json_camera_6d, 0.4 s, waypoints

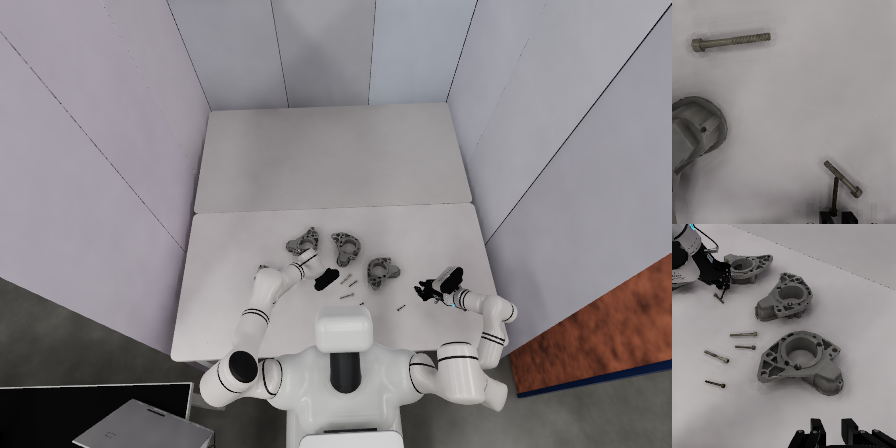R 286 214 1297, -48 -4 88, 72 -59 36, 20. L -115 150 1485, -12 10 99, -79 59 -15, 13. Camera 1386, -1 -48 -88
{"right": {"position": [0.286, 0.214, 1.297], "rotation": [-0.502, -0.806, -0.313, 0.722, -0.590, 0.362], "gripper": 0.020}, "left": {"position": [-0.115, 0.150, 1.485], "rotation": [0.600, 0.800, -0.014, -0.792, 0.591, -0.154], "gripper": 0.013}}

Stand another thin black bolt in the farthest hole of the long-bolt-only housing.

{"right": {"position": [0.286, 0.214, 1.298], "rotation": [-0.502, -0.804, -0.317, 0.720, -0.592, 0.362], "gripper": 0.020}, "left": {"position": [-0.113, 0.153, 1.486], "rotation": [0.604, 0.797, -0.019, -0.789, 0.595, -0.154], "gripper": 0.000}}
